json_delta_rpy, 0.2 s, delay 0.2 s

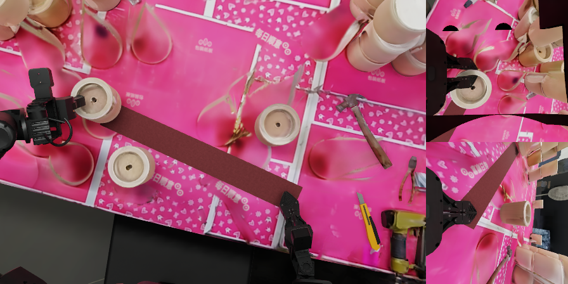R 285 -319 21, 74 26 -62, 34 -94 1, 0. L 467 358 156, 29 8 -95, 25 -97 -1, 18. Camera 364 -69 1352, 4 1 -100, 17 -99 0

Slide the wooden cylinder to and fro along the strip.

{"left": {"grip": 0.00}}
